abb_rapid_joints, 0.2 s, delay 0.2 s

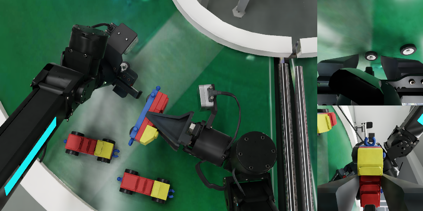R joints 20 132 73 57 -59 88, 452 63 135, 20 98 -1, 0 1 100, 31. L joints -6 138 106 -26 12 15, 574 164 14, 50 -24 -83, 42 91 -2, 44. Camera 328 19 750, 24 6 -97, 24 -97 0
T_ROB_R: MoveAbsJ [20.1,131.7,73.2,57.4,-59.2,87.9], vmax, fine, tool0;
T_ROB_R: g_MoveTo 31.3;
T_ROB_L: MoveAbsJ [-5.9,137.9,105.8,-26.3,11.9,15.0], vmax, fine, tool0;
T_ROB_L: g_MoveTo 44.1;

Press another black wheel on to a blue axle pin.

T_ROB_R: g_MoveTo 17.0;
T_ROB_L: MoveAbsJ [-5.7,138.0,105.3,-24.8,11.1,15.0], vmax, fine, tool0;
T_ROB_L: g_MoveTo 13.8;
